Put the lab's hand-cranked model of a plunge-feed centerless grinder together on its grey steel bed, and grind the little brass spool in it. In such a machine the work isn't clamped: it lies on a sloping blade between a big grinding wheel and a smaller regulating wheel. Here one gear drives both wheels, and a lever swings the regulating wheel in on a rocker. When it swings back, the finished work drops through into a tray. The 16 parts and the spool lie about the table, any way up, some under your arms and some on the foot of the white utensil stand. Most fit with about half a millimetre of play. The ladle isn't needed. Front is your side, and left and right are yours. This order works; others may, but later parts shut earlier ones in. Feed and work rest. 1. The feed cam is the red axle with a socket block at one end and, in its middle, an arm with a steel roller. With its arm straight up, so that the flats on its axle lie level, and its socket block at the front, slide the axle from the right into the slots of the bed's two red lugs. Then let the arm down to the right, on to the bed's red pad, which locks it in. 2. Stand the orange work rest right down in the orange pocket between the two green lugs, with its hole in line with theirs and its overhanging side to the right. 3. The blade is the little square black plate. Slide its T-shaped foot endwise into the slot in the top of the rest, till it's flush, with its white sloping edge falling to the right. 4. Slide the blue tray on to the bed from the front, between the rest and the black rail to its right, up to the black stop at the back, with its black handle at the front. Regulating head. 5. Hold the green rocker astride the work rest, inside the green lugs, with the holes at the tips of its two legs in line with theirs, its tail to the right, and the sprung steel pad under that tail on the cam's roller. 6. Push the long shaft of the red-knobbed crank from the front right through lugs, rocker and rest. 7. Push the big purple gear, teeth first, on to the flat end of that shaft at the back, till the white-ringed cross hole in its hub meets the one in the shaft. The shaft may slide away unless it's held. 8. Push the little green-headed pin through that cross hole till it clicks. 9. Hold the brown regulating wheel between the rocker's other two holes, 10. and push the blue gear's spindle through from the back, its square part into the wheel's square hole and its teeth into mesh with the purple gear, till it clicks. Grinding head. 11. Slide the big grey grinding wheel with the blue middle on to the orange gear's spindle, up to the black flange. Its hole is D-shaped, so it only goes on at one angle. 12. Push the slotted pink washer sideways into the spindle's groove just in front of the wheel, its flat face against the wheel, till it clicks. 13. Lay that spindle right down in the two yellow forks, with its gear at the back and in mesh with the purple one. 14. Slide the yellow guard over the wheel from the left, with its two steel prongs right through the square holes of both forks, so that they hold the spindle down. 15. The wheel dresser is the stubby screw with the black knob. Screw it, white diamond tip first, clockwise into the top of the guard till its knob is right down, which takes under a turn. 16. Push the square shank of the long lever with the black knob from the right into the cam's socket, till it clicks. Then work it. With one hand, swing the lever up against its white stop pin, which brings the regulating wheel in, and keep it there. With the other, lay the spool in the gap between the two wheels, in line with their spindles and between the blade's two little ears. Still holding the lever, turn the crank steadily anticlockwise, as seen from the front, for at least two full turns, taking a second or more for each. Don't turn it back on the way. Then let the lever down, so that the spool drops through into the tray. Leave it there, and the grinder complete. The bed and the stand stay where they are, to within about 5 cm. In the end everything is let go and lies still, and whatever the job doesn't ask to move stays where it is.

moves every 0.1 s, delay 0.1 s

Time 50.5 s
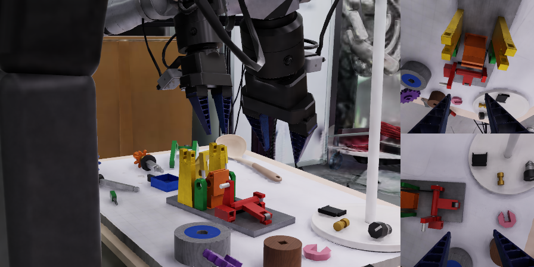C512 R535558480518587546575518436057e519479387 L508557520513596475563511577046e439501567

R507508510 L501484499499497501500
R505506509 L501486498e507491509
R506507509499501499500 L501486498498498501500e507489512
R506508510e499514513 L501485501499498501500
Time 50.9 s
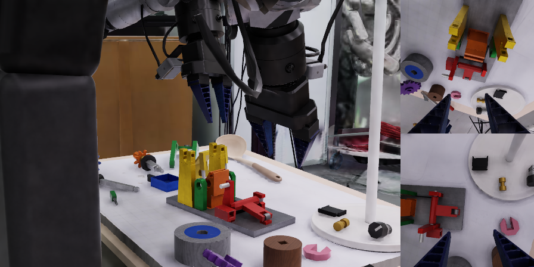C512 R537561484520587544574516435057e519483392 L509552520513596474559514580046e441499569

R506508511499501499500 L501484500499498501500
R508509510499501498500 L501484501499497501500
R507508511499501498500 L501484501499497501500e508487511
R507509511 L500484500498498502500e509484514
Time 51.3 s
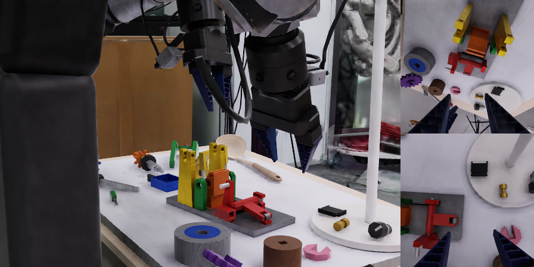C512 R540565488522588543574514434057e519488397 L509546520512595472555517582046e443497571

R507508511499501499500 L500485500499498501500
R506507509 L500488500499498501500
R506507509499501499500 L500487501499498501500e506487510
R508507509 L501486503499497501500e507483513
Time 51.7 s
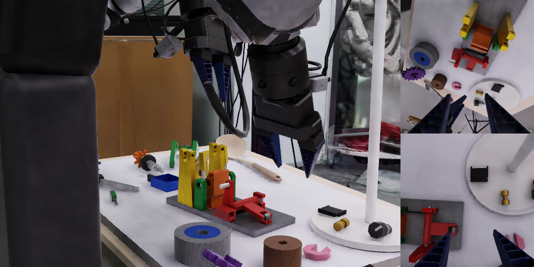C512 R542568492524588541573512433057e519491402 L509541520510595470551520583046e446493575

R508507510499501499500 L500485504500498501500
R508508510498501498500 L499485503499498502500
R508508510 L500485503499497502500
R508508510499501499500 L500485504499497501500e505483511
